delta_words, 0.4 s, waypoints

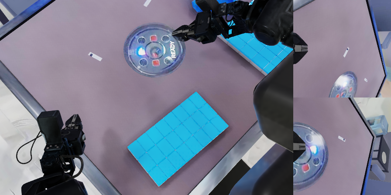R 99 829 508, -79 61 10, 19 9 98, 0. L -203 843 233, 3 62 79, 99 -11 5, 0. Camera 972, 0 94 34, 100 0 0

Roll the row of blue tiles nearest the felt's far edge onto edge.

R right 47 down 35 near 64 tipnear 10 ccw 19 tipright 13 L right 53 down 28 near 47 tipnear 14 cw 20 tipright 7
